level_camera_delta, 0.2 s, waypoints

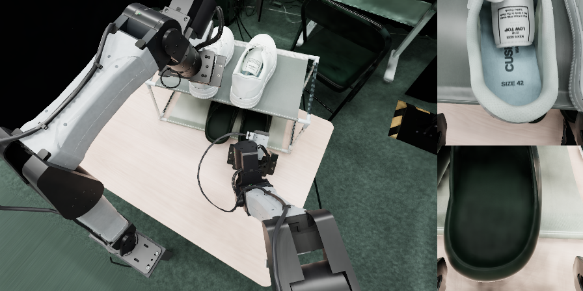R 113 669 342, 22 57 79, 97 -2 -26, 98. L -52 417 430, 13 82 56, 97 1 -24, 97. Camera 713, 0 88 47, 100 0 0

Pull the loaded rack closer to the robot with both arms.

R511466488505495501501 L483509477509513497501
